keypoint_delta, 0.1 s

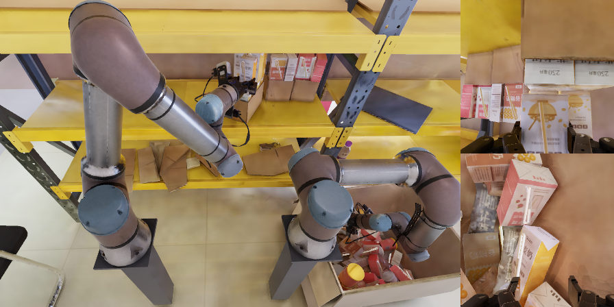R 678 1243 660, -7 87 49, -4 -50 87, 60. L 72 472 839, 42 16 89, -90 0 43, 51. Camera 660, 1 73 69, 100 -2 0

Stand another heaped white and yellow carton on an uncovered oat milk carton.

R500504501500503497500498505 L500500500519500491481500509
